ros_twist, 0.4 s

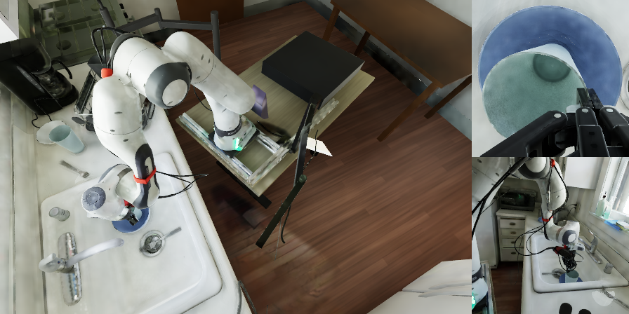R 552 -27 -54, -1 -16 -99, -7 98 -16, 3. Camera 408 464 904, -34 -34 -87, -71 71 0

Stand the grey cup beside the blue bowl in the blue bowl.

twist: {linear: {x: 0.000, y: 0.000, z: -0.002}, angular: {x: 0.00, y: 0.00, z: 0.00}}
gripper: {position: 0.000}
